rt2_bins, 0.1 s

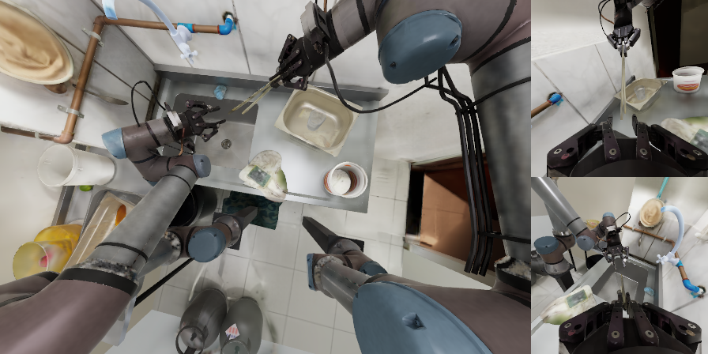R 540 126 383, -16 71 -68, 90 39 19, 9. L 469 320 276, 62 -65 -45, -79 -51 -35, 42. Camera 229 70 773, 9 9 -99, 17 -98 -7

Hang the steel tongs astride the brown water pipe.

0 128 128 128 128 128 128 254 130 127 126 128 128 128 169
